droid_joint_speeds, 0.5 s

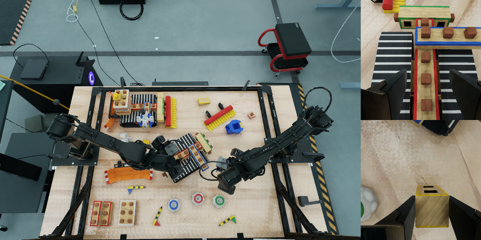R joints 29 91 61 -54 14 54, -110 -184 91, 13 19 -97, 90 -44 3, 31. L joints -17 101 68 -23 -30 -38, -40 24 127, 36 -60 -72, -86 -51 0, 44. Camera -304 19 1016, 43 -1 -90, -1 -100 0

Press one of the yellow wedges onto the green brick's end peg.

[-0.38, 0.20, 0.14, 0.00, 0.07, 0.64, 1.00, 0.00, 0.00, 0.00, 0.00, 0.00, 0.00, 0.45]
